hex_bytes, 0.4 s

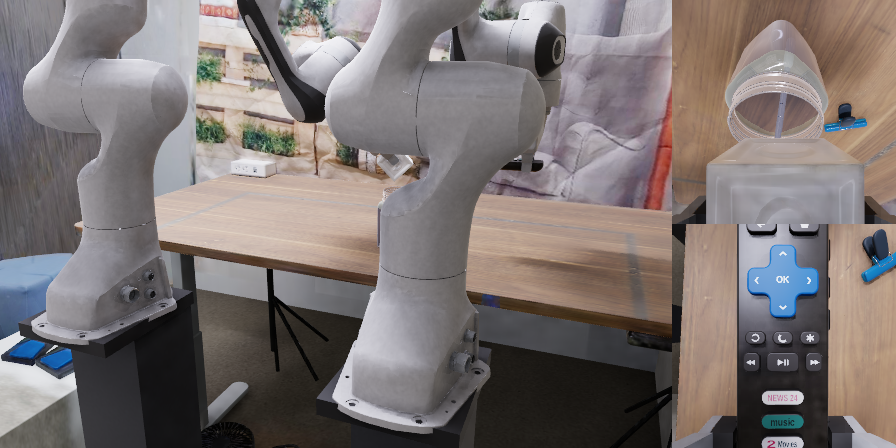R 366 212 1097, 0 100 1, 37 -1 93, 41. L 118 217 1208, 69 73 -5, 6 0 100, 52. Camera 417, 0 29 96, 100 0 0

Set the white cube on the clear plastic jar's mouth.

800800800800800800FFF7E97CB8267F77F07FCDAB
